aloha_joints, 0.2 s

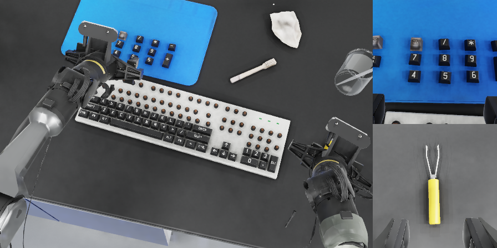R joints 13 104 -70 -32 34 54, 445 -261 101, 55 -19 -81, -30 -95 1, 37. L joints -10 122 -95 9 24 -12, 571 220 107, 71 -5 -70, -8 -100 -1, 70. Camera 114 -38 990, 36 8 -93, 21 -98 0
[-0.168, 2.137, -1.663, 0.156, 0.410, -0.203, 0.71, 0.219, 1.821, -1.219, -0.559, 0.602, 0.950, 0.38]

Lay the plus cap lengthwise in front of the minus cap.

done
